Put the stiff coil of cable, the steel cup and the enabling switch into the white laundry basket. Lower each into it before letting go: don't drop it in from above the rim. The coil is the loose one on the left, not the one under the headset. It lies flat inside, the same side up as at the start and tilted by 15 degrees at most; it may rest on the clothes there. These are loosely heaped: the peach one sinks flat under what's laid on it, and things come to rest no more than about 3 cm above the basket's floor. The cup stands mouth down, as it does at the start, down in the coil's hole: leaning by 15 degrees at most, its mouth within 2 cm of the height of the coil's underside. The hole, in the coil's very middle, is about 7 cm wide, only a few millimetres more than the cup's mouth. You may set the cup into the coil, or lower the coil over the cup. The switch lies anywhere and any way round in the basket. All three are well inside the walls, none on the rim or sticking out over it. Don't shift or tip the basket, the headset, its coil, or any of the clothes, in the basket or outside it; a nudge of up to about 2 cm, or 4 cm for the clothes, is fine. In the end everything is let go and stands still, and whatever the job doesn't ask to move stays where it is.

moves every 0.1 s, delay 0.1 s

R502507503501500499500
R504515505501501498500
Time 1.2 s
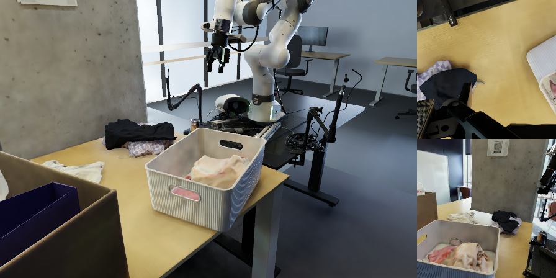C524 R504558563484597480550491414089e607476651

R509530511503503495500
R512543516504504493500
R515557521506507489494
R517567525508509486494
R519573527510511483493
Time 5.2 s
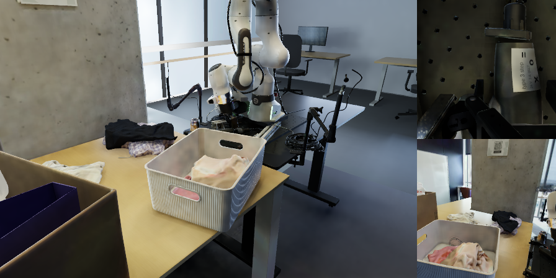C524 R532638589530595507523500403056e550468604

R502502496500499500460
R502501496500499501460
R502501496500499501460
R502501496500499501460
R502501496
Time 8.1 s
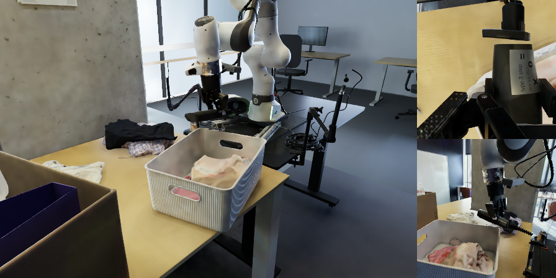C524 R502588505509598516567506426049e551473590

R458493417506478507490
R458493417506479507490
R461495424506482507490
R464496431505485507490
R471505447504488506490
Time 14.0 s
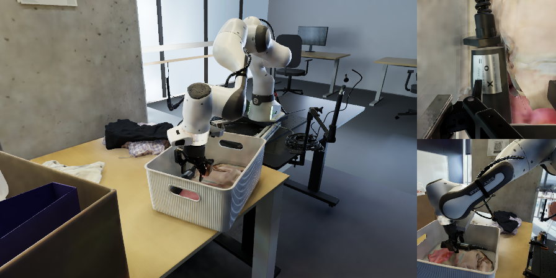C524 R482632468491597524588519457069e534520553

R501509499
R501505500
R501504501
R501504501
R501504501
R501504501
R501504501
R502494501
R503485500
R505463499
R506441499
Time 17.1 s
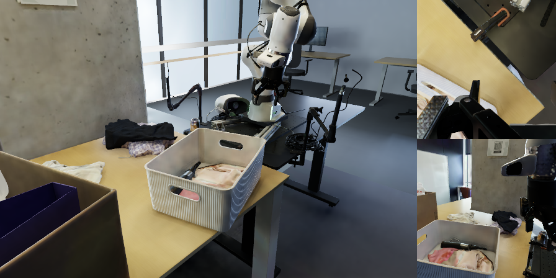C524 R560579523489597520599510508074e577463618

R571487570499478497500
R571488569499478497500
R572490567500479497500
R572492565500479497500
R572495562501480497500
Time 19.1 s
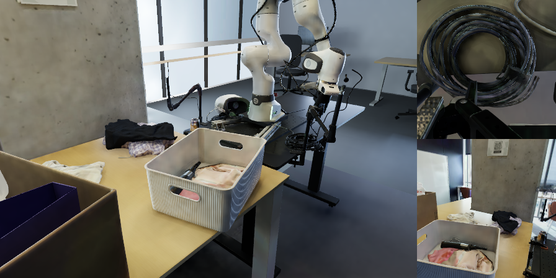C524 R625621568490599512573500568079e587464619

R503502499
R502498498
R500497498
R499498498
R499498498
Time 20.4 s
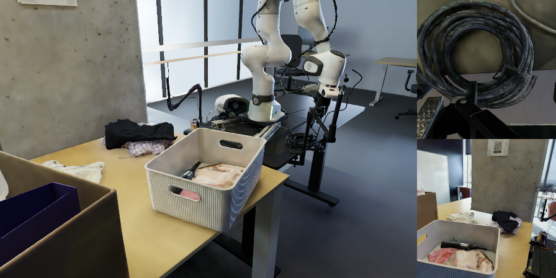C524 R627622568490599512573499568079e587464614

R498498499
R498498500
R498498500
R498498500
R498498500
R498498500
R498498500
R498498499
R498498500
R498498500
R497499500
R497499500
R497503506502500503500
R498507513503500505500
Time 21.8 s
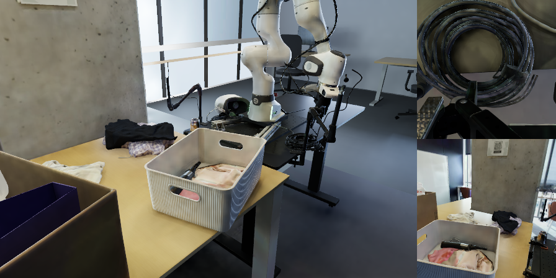C524 R626622567490599512573499568079e587464613

R498515518505500505500
R499523522506500504500
R499530519506501502500
R500535516505501500500
R502537513505502498500
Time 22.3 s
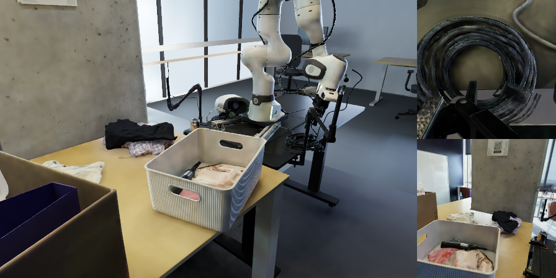C524 R623628572481597512571505570079e587466604

R503538513505502497500
R505534513505502497500
R506528513504501497500
R507520510503501498460
R507513508502500498460
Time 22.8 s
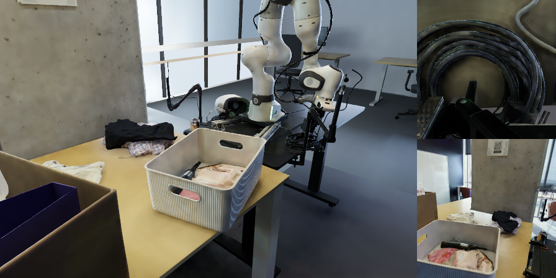C524 R622638574483597516573501568076e585471587

R506508506501500498460
R505506505501500498460
R504505505500500499460
R503505505500500499460
R501504503500500499462
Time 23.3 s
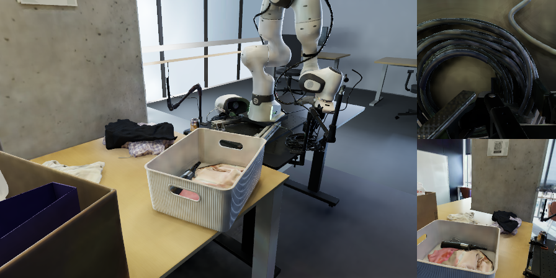C524 R624639575484597516573501569032e586473584

R499504501501500499468
R499504501501500499468
R499504501501500499468
R499495503
R499486504
R498466506
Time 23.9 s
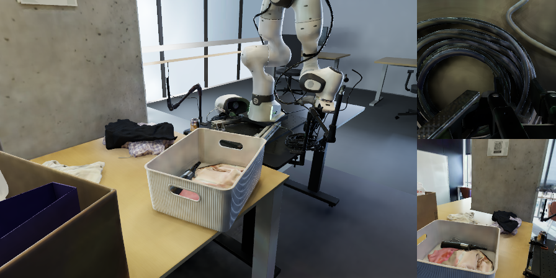C524 R625638576485597517574499568031e586471589

R495447508500499501469
R485427508498497502469e514473676
R476412507495496504469e505487708
R473398507493496503490e488506720
R478386506491495500490e469526716
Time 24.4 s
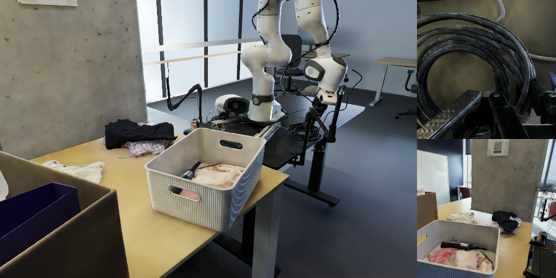C524 R623623581483594528576495565031e586466615

R482379494488495497490e457542697
R484376481485496494490e452553673
R478389465483496492490
R472407459484495491490
R456438455489493494490
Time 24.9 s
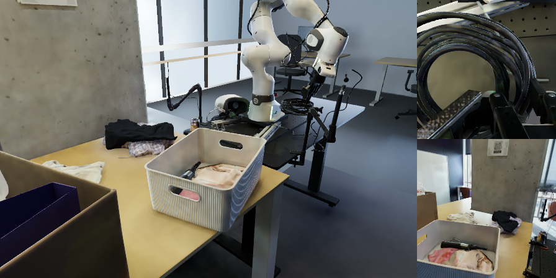C524 R615588578481596521574500567030e581471656

R445466453495493496490
R438487446500493497490
R437499442503493497490
R439504437503492496490
R443505434503491496490
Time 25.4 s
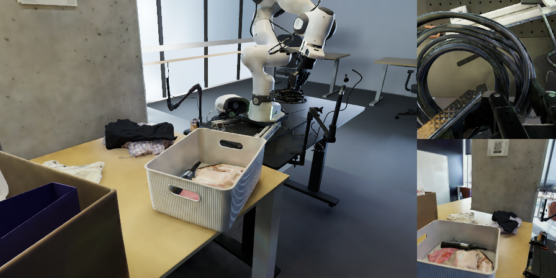C524 R590579559480597514570504571030e582474661

R446505432503490496490
R447505430503490496490
R447505428503489496490
R446507427502489495490
R445508425502489495490
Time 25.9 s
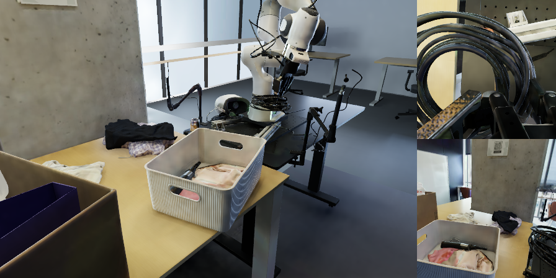C524 R567579537478597514564503577030e583466638

R444510425502490496490
R443511424502490496490
R443512423501490496490
R442513422501490497490
R441513422501490497490
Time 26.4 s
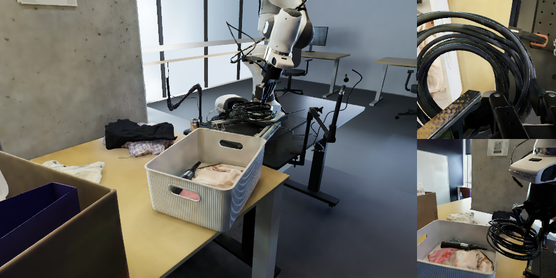C524 R545581514479597513556501583030e574464612

R442514423501490497490
R442514423500491497490
R448516429500491498490
R453517435500492498490
R465525449501493498490
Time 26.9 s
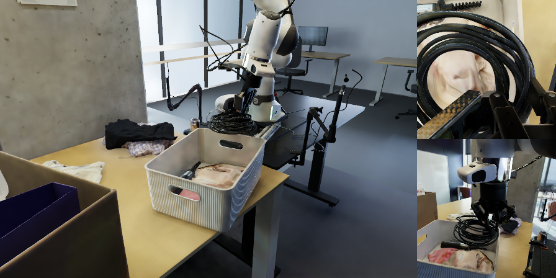C524 R523584491479597511550501586030e562469591

R475532461501493498490
R486532474501494499490
R494530482501495499490
R498520486500495499490
R499511489499496499490
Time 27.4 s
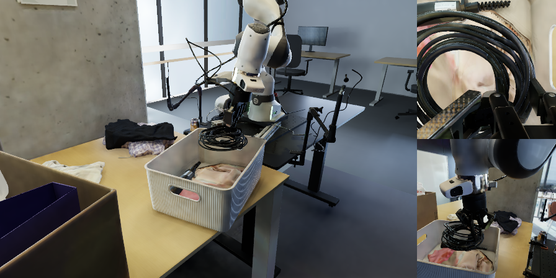C524 R517593483479597513548499588030e555475581

R499505490498496500490
R499502491498496500490
R500502492499496500490
R500503493499496500490
R500503493499496500490
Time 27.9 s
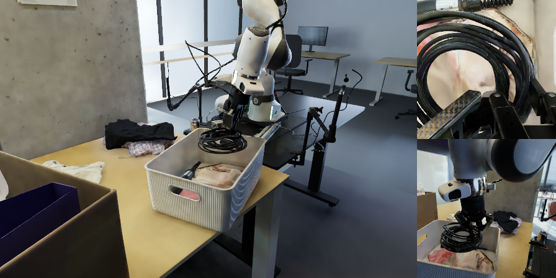C524 R517594482479597512548499588030e555476579

R500503494499496499490
R501503494499496499490
R501503494499496499490
R501504494499496499490
R501504494499496499490
R501504494499496499490
R501503494499496499490
R501503494499496499490
R501504494
R501504495
R501504495
R501504495
R501504495
R501504495
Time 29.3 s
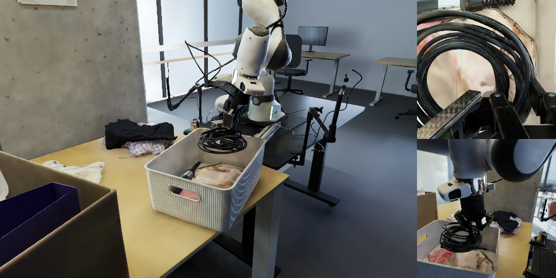C524 R517594482479597512546499589030e555476579

R501503496
R502503497
R502501498
R502500498
R502499498
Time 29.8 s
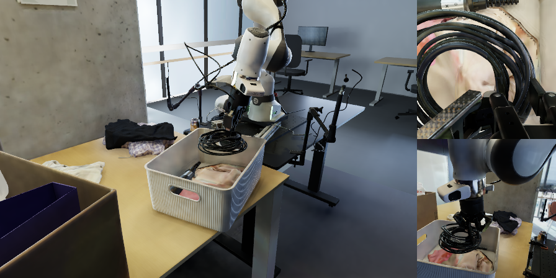C524 R516595481479597511545500590030e554477578

R502499498
R502508498
R502516499
R502535499
R502550500
R501561501
R500566502
R500558502
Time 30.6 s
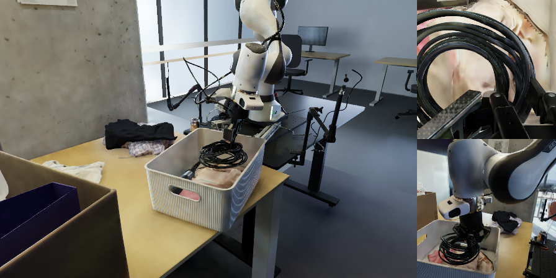C524 R517611480481598511543499590030e552482572

R501549502500502502490
R501538501500502502490
R500531499499503502490
R499523498499503502490
R499519498499502502490
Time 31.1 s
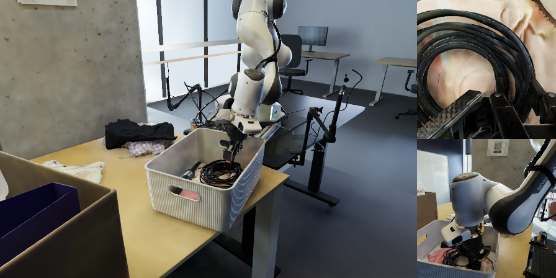C524 R517628481481598511544498590029e549489566

R499513498499502502531
R499512499500502502531
R499512499500502502531
R499510500500502502523
R500508500500502501514
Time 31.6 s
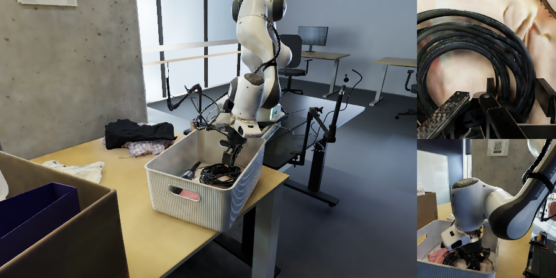C524 R517630481480597511544499590055e549491564

R501506501500502501505
R501505501
R501505502
R501505502
R501505502
R501505502
R501505502
R501505502
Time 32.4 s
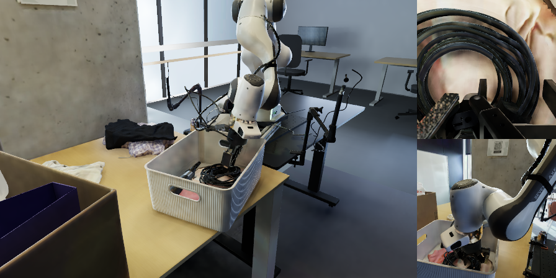C524 R516630480480597511544499590060e549491564

R501504502
R501502501
hold
hold
hold
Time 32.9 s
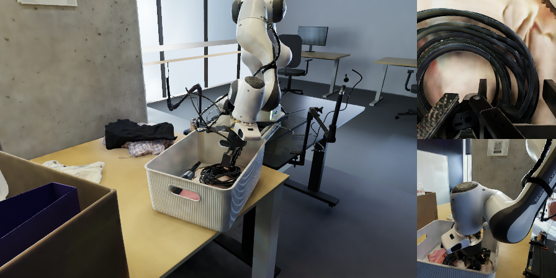C524 R517631481479597511545500589060e549491564

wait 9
R501489500
R500479500
R500458500
R500439502
R501421505
R502409508502500498500
R501412517503499497505
